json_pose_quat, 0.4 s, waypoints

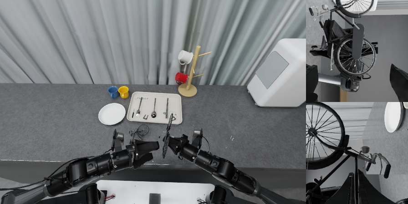R 168 -45 278, 56 83 -10, -7 -7 -99, 3. L 98 17 331, 32 -94 -13, -2 -14 99, 97. Camera -82 6 804, 65 1 -76, 1 -100 0
{"right": {"position": [0.168, -0.045, 0.278], "rotation": [0.643, -0.707, 0.223, -0.190], "gripper": 0.003}, "left": {"position": [0.098, 0.017, 0.331], "rotation": [0.647, 0.745, 0.099, 0.128], "gripper": 0.097}}

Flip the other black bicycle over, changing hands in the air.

{"right": {"position": [0.169, -0.045, 0.277], "rotation": [0.643, -0.708, 0.223, -0.190], "gripper": 0.000}, "left": {"position": [0.111, -0.028, 0.320], "rotation": [0.640, 0.751, 0.098, 0.130], "gripper": 0.098}}
